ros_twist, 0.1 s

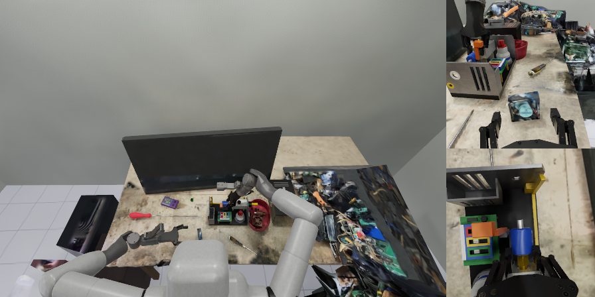R 498 -89 90, 2 44 -90, 100 -1 1, 30. L 320 136 83, 17 -97 -15, -99 -17 1, 71. Camera -82 -40 1149, 70 -2 -72, -2 -100 1

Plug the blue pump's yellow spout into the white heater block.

right_twist: {linear: {x: 0.000, y: -0.024, z: 0.000}, angular: {x: 0.00, y: 0.00, z: 0.00}}
right_gripper: {position: 0.000}
left_twist: {linear: {x: 0.000, y: 0.000, z: 0.000}, angular: {x: 0.00, y: 0.00, z: 0.00}}
left_gripper: {position: 0.072}
